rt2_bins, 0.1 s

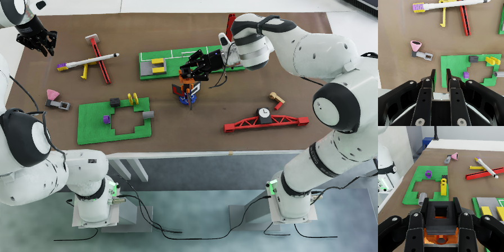R 394 32 210, -13 93 -34, 99 14 -1, 37. L 411 522 318, -1 0 -100, 7 -100 0, 21. Camera -249 16 1089, 42 0 -91, -2 -100 -1

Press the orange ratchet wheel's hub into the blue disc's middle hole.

0 128 128 126 128 128 128 255 128 128 128 128 128 128 193
